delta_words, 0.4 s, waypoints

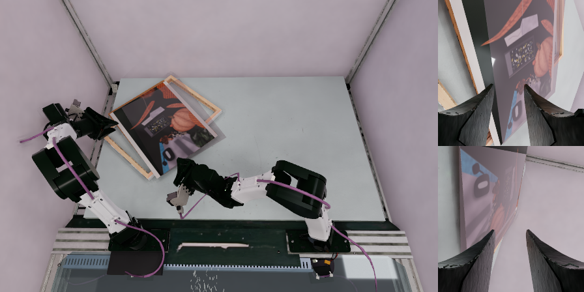R -169 848 404, -81 35 47, -31 -94 16, 34. L -450 838 573, 35 59 73, 59 -74 31, 33. Camera 970, -3 87 49, 100 4 0

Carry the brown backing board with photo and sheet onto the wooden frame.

R left 1 up 12 tipleft 1 open 1 L near 2 tipnear 1 cw 1 tipright 1 open 1
